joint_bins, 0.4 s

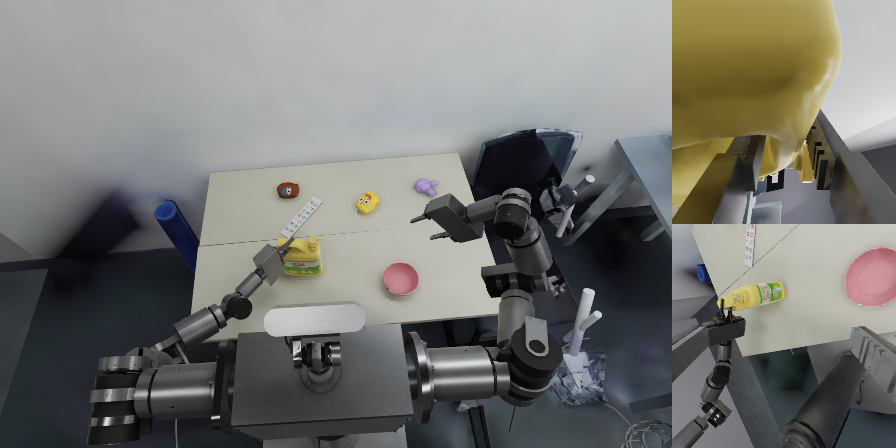R joints 164 -69 61 97 79 -107 -94, 425 -303 434, 25 56 -79, -34 -71 -61, 78. L joints -100 -84 147 -76 -57 -17 -52, 539 108 204, 75 -67 -1, 7 6 100, 19. Camera -162 -32 1417, 53 -1 -85, -6 -100 -2

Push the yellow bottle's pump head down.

128 128 128 128 128 128 128 255 127 129 131 130 132 124 123 100
